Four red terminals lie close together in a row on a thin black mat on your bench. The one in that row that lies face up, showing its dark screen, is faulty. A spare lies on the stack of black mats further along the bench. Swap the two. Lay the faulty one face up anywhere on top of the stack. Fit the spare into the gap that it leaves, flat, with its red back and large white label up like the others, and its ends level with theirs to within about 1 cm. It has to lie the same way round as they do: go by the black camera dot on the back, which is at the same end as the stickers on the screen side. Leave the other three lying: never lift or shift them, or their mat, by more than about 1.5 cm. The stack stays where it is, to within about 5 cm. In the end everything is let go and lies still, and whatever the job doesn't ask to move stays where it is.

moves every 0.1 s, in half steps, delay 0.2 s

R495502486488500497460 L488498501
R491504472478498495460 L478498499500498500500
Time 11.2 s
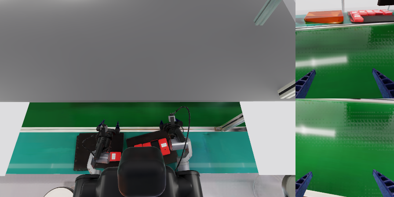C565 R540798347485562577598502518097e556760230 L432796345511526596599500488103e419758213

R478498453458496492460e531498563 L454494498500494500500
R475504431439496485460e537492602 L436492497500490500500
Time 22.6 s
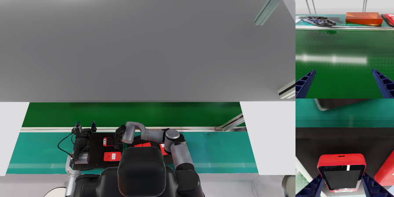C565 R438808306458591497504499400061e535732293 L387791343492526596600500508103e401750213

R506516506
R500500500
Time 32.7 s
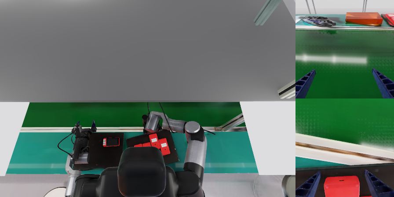C565 R510817326498600509597500523062e563717300 L387791343492526596600500508103e401750213

R505502484500500500490
R507500470e518510491
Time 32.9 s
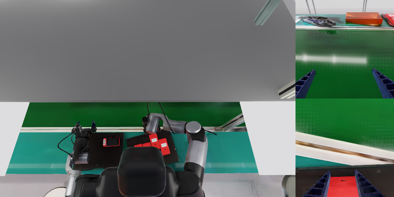C565 R510817325498599510597500523035e564717300 L387791343492526596600500508103e401750213

R510502461
R508502452
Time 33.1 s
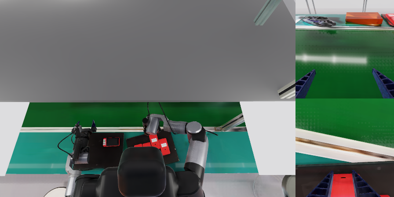C565 R511817322497599511597500523033e566717299 L387791343492526596600500508103e401750213

R510502448
R510502452
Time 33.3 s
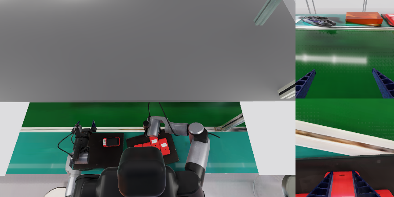C565 R511817319497599511597500523033e568718298 L387791343492526596600500508103e401750213

R510502455
R507500472
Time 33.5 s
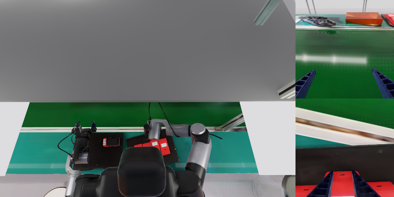C565 R512817314497599511597500523033e570718297 L387791343492526596600500508103e401750213

R505500484
R502482494
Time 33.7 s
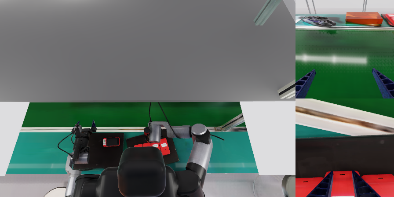C565 R513816311497599511597500523033e571718297 L387791343492526596600500508103e401750213

R502464498
R501438488500500500540
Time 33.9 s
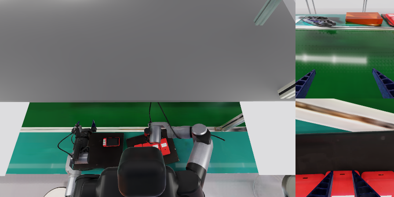C565 R513814310498599510597500524033e572717297 L387791343492526596600500508103e401750213

R505424476500500500540e524476497
R503436472500498500540e522484495
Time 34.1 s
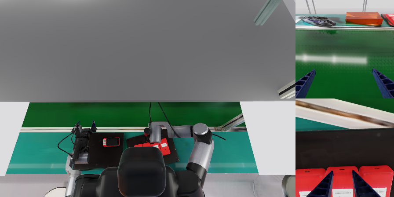C565 R514807309498600510597500523057e574714297 L387791343492526596600500508103e401750213

R503456472500498502537
R501478482500498500525
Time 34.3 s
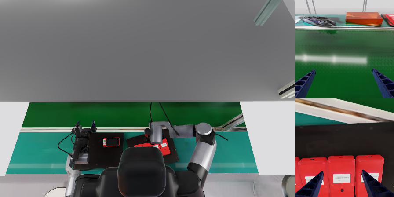C565 R514802306498600510597500523079e576712297 L387791343492526596600500508103e401750213

R500492496500500500510
hold
